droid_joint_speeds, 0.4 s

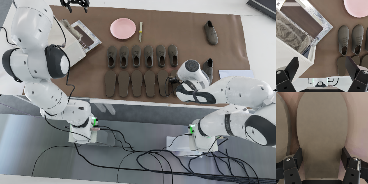R joints 26 -25 10 -172 -1 155 35, 278 -220 13, 13 1 -99, 7 -100 0, 68. L joints -4 2 1 -90 -2 89 1, 555 409 332, -8 -3 -100, 0 -100 3, 88. Camera -180 20 1085, 33 2 -94, 6 -100 0

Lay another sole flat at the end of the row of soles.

[0.00, 0.00, 0.01, 0.00, 0.00, 0.00, 0.00, 0.68, 0.00, 0.00, 0.00, 0.00, 0.00, 0.00, 0.00, 0.00]
